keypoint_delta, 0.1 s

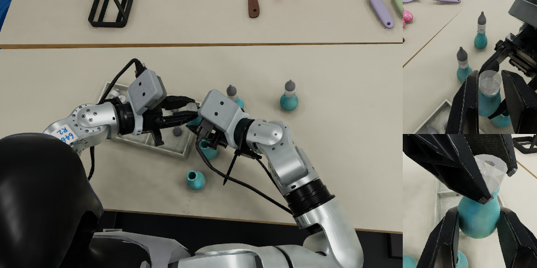R -127 642 298, -84 32 44, 46 -1 89, 28. L -126 595 298, 84 44 31, 35 -3 -93, 19. Camera 742, -16 91 38, 98 18 0

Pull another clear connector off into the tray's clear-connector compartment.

R503507498517507527492509476 L501489500498490519512488484
